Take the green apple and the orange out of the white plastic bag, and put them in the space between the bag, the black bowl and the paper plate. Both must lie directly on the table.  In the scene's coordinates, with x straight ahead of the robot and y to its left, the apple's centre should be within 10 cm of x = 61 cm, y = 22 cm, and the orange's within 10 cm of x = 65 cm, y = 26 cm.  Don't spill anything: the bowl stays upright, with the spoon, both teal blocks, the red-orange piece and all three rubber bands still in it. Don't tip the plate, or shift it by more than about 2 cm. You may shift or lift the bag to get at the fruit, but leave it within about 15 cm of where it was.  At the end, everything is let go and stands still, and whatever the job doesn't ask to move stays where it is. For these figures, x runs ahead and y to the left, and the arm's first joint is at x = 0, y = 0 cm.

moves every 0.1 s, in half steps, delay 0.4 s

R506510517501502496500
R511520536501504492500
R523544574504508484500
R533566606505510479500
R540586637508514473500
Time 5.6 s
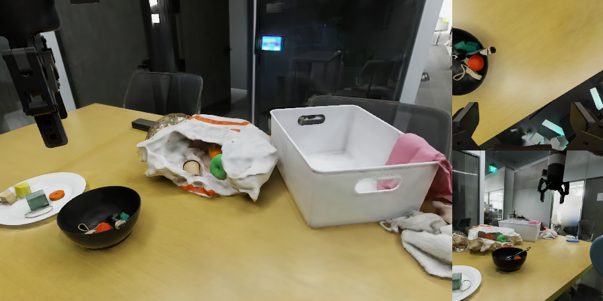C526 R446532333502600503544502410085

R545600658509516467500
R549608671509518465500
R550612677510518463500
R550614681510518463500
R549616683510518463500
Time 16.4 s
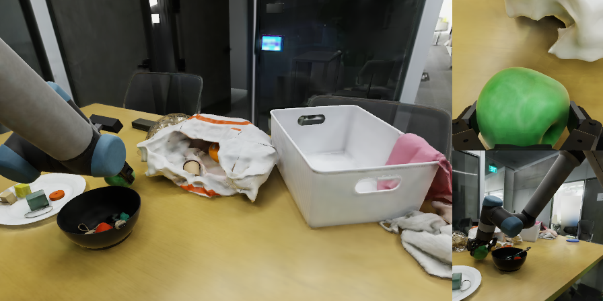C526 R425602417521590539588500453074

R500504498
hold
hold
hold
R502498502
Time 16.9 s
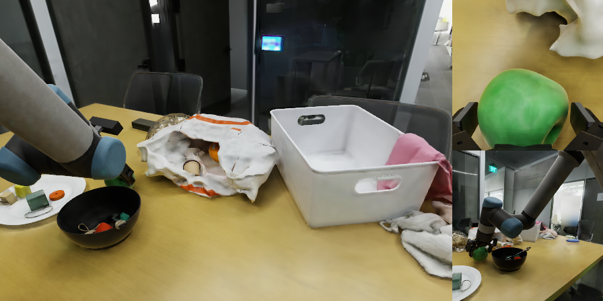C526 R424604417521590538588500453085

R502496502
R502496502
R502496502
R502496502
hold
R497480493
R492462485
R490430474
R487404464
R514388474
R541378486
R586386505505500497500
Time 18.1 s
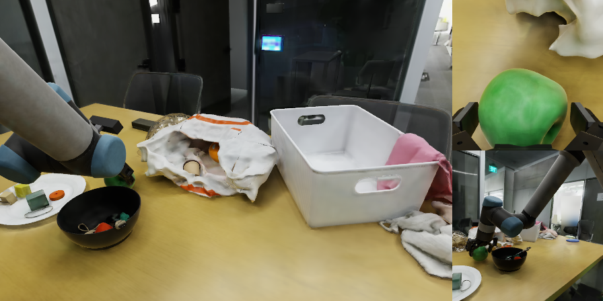C526 R424601416520590538588500453085

R625394519509504493500
R656422525518508489500
R678448529527512484500
R686470528531514480500
R690486526534514479500
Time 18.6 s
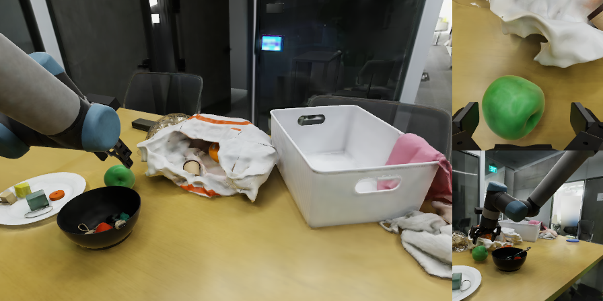C526 R430585414521590539588500452085

R671518534529512482500
R652544539524510485500
R617568546516508490500
R587584551509504493500
R560580547505502497500
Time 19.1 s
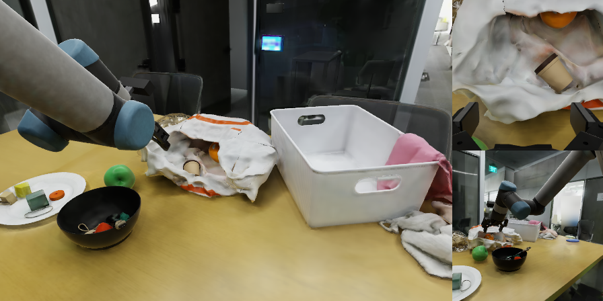C526 R457578419532581550584500446085

R540572540
R524552528
R514536516
R507522509
R501514504
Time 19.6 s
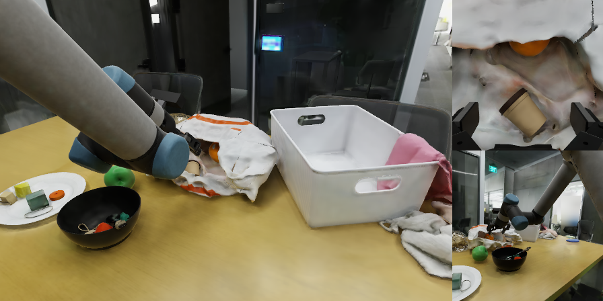C526 R473588426537576554583500444085

R500508502
R500506500
R500506500
R500504500
hold
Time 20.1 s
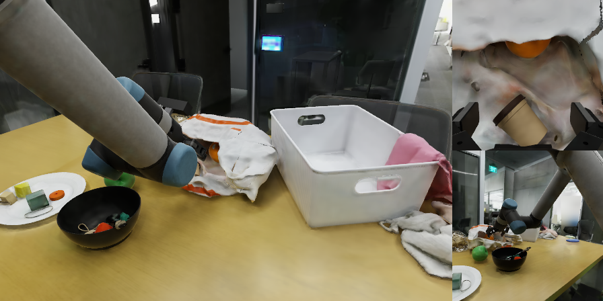C526 R474591428537576554583500444085

hold
hold
hold
hold
R512506514
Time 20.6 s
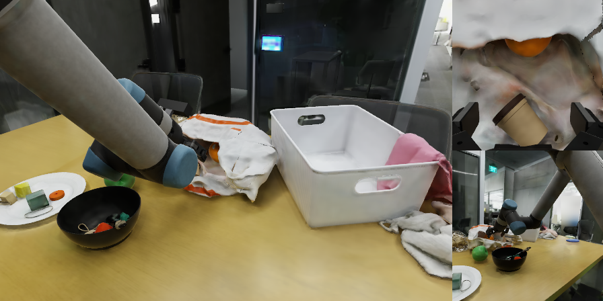C526 R474592428537576554583500444085

R524514530
R537524548
R549532564
R556536575
R559538582
R558536584
R558536584
R555536579
R553534577
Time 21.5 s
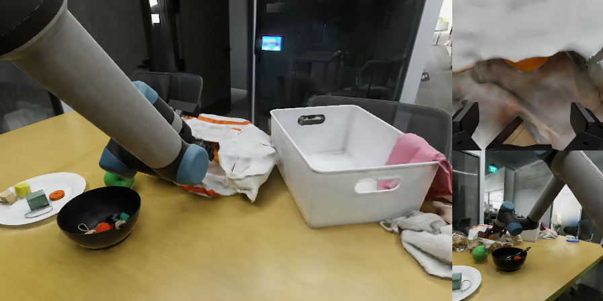C526 R481596437537576554583500444085

R548534570
R543532563
R536528554
R531526547
R521520534
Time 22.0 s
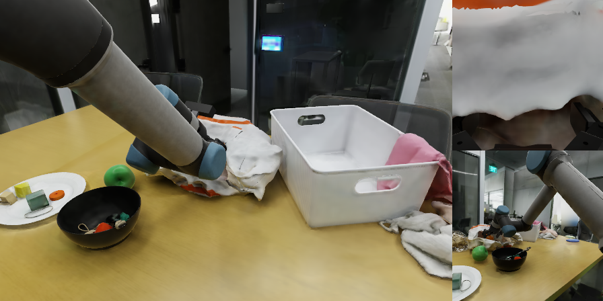C526 R489601449537576554583500444085

R515514520
R508510511
R503506505
R502504502
hold
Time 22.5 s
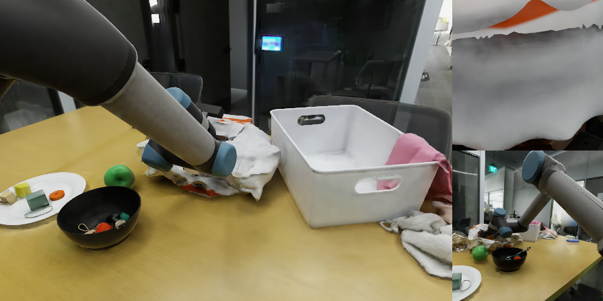C526 R494604456537576554583500444085

hold
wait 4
R500500500500500500460
R500500500500500500460
R500500500500500500460
hold
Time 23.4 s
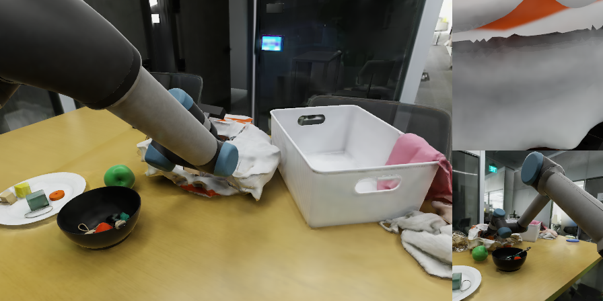C526 R495605457536576554583500444085

R500498500500500500460
R500498500500500500460
R492490487500500500460
R483482475500500500460
R467462453
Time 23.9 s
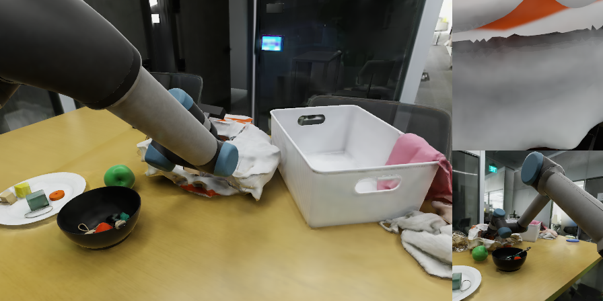C526 R495605457536576554583500444069

R453446432
R442428416
R433418405
R426406398
R423398395
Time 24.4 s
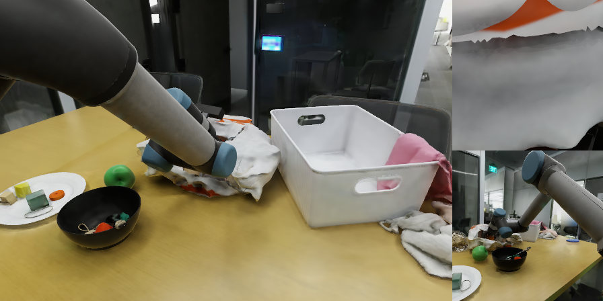C526 R492603453536576554583500444069

R423394395
R424390398
R433398409
R439408418
R451424436
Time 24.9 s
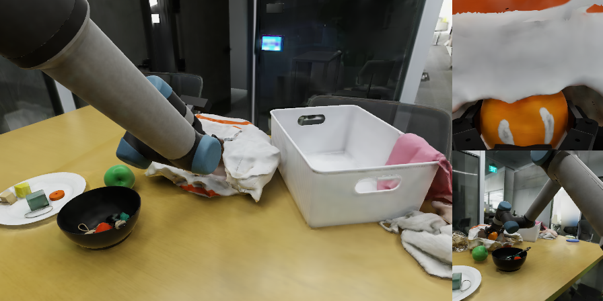C526 R483591438536576554583500444069

R459440449
R471458467
R481472479
R487482490
R491488495
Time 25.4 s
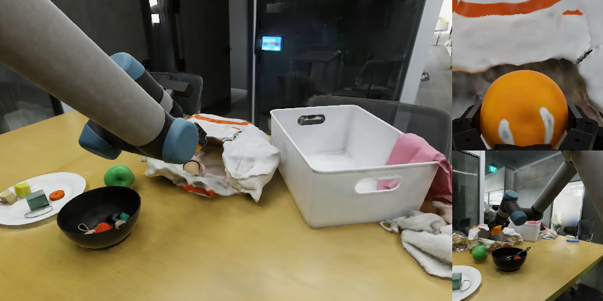C526 R474578426536576554583500444069

R492490497
R492492499
R494492499
R496494499
hold
